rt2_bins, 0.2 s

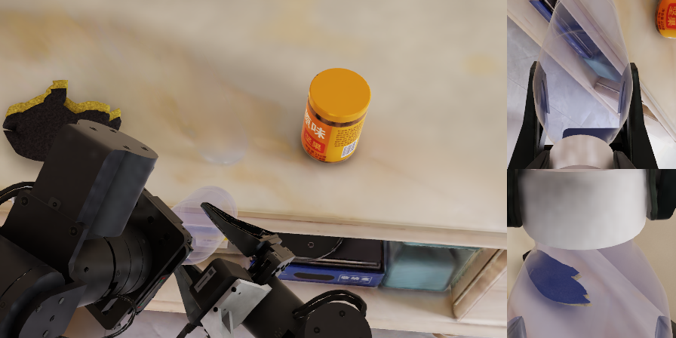R 305 21 128, 69 71 12, 54 -62 56, 59. L 266 39 184, 45 -37 -81, 54 -62 58, 28. Camera 13 -14 751, 51 -4 -86, -1 -100 4

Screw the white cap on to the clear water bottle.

0 128 128 128 129 127 128 204 131 131 128 129 128 127 193
